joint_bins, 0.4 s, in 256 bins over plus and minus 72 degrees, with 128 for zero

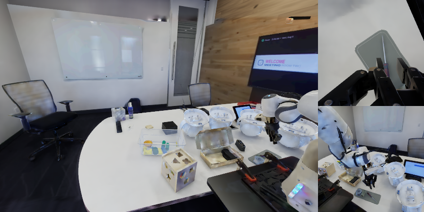R joints -99 50 53 -130 -94 126 -42, 335 -375 134, -15 -33 -93, -91 42 -1, 27. Camera -150 634 655, 89 -29 -35, -29 -96 3

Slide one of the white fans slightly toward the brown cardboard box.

112 127 142 134 162 126 100 75
